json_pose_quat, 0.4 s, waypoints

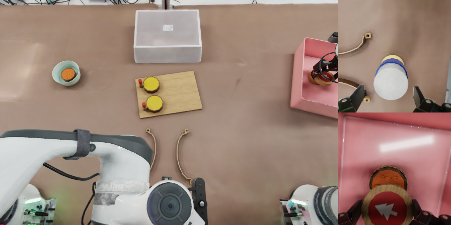R 515 -687 54, -2 0 -100, -11 -99 0, 78. L 3 -2 161, 0 1 -100, -100 0 0, 77. Camera 19 -15 867, 37 1 -93, 0 -100 0
{"right": {"position": [0.515, -0.687, 0.054], "rotation": [0.001, 0.999, -0.053, -0.008], "gripper": 0.078}, "left": {"position": [0.003, -0.002, 0.161], "rotation": [0.005, -0.709, 0.705, 0.004], "gripper": 0.077}}

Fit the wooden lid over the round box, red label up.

{"right": {"position": [0.550, -0.691, 0.051], "rotation": [-0.015, 0.999, 0.022, -0.041]}, "left": {"rotation": [0.005, -0.710, 0.704, 0.004], "gripper": 0.083}}
